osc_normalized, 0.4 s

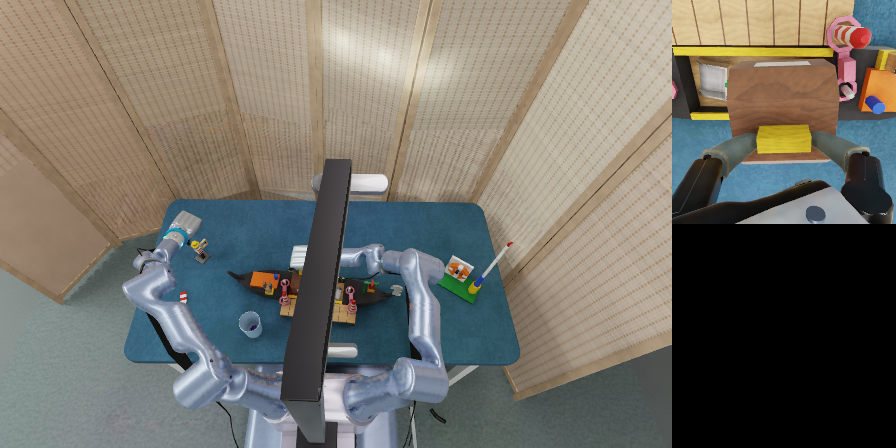R 408 67 160, 7 -1 -100, 10 100 0, 39, tips 3 69 132, 5 130 140, -7 87 84, -25 86 81, -44 91 80. L 539 489 158, 4 20 -98, 98 -22 0, 36, tips -1 65 137, 1 123 144, 11 83 87, 29 83 82, 48 89 80. Camera -164 -31 1333, 55 0 -83, 2 -100 2

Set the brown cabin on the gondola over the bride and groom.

[-0.003, -0.001, -0.116, -0.001, -0.033, 0.001, 1.00, 0.000, 0.000, 0.000, 0.000, 0.000, 0.000, 0.000, 0.000, 0.000, 0.000, 0.000, 0.000, 0.000, 0.000, 0.000, 0.000, 0.000, 0.000, 0.000, 0.000, 0.000, 0.16, 0.000, 0.000, 0.000, 0.000, 0.000, 0.000, 0.000, 0.000, 0.000, 0.000, 0.000, 0.000, 0.000, 0.000, 0.000]
